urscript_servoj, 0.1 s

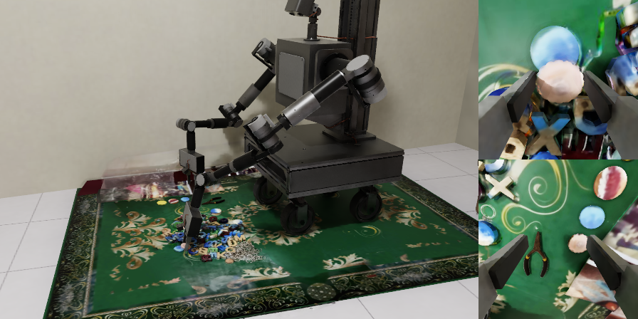R joints 127 -73 -122 -75 32 99 5, 460 -283 113, 0 0 -100, 35 -94 0, 55. L joints -143 -100 13 34 124 48 -58, 591 105 15, 26 -3 -96, -9 -100 1, 42. Camera 904 1614 945, -32 -88 -34, -94 34 0
servoj([2.2103, -1.2703, -2.1364, -1.3046, 0.5510, 1.7280, 0.0838]) # right
rq_move(85) # right
servoj([-2.4902, -1.7410, 0.2233, 0.5949, 2.1686, 0.8406, -1.0154]) # left
rq_move(123) # left

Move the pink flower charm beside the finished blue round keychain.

servoj([2.1999, -1.2658, -2.1362, -1.3136, 0.5471, 1.7215, 0.0915]) # right
rq_move(88) # right
servoj([-2.5221, -1.7038, 0.2318, 0.6891, 2.1852, 0.8752, -1.0719]) # left
rq_move(165) # left
